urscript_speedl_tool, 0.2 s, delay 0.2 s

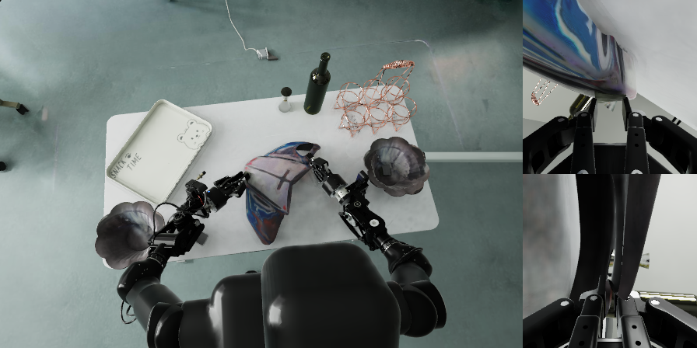R 164 1101 419, -53 20 82, -7 -98 19, 10. L -75 1095 348, 67 30 68, -69 60 41, 33. Camera 1166, -1 95 31, 100 1 0

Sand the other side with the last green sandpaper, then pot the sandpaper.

speedl(in_tool([0.000, 0.000, 0.000, 0.00, 0.00, 0.00]), a=5) # right
rq_move(255) # right
speedl(in_tool([0.000, -0.036, -0.004, 0.01, 0.09, 0.18]), a=5) # left
rq_move(255) # left
